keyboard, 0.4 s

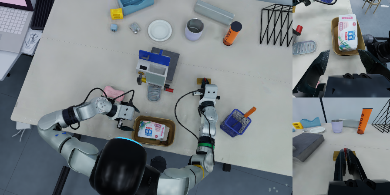R 240 1074 391, 1 21 98, 100 3 -1, 5. L -50 1049 219, 72 67 -18, -25 0 -97, 70. Camera 1130, 0 96 28, 100 0 0

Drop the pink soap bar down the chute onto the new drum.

R> x5 L> a72 f6 w71 i7 e4 j17
